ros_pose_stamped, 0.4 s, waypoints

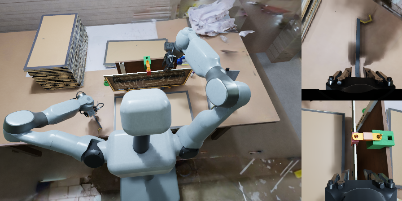R 486 -168 355, 20 28 -94, 98 1 21, 39. L 364 360 26, 15 11 -98, -52 85 2, 31. Camera -193 -37 1215, 47 -3 -88, -9 -100 -1
right_pose: {position: {x: 0.4863, y: -0.1676, z: 0.3552}, orientation: {x: -0.682, y: -0.711, z: -0.172, w: 0.027}}
right_gripper: {position: 0.0389}
left_pose: {position: {x: 0.3644, y: 0.3601, z: 0.0261}, orientation: {x: -0.268, y: 0.959, z: 0.034, w: 0.088}}
left_gripper: {position: 0.0306}

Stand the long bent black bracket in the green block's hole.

right_pose: {position: {x: 0.4862, y: -0.1676, z: 0.3552}, orientation: {x: -0.682, y: -0.711, z: -0.171, w: 0.026}}
right_gripper: {position: 0.0398}
left_pose: {position: {x: 0.3668, y: 0.3614, z: 0.0117}, orientation: {x: -0.268, y: 0.959, z: 0.035, w: 0.088}}
left_gripper: {position: 0.0307}
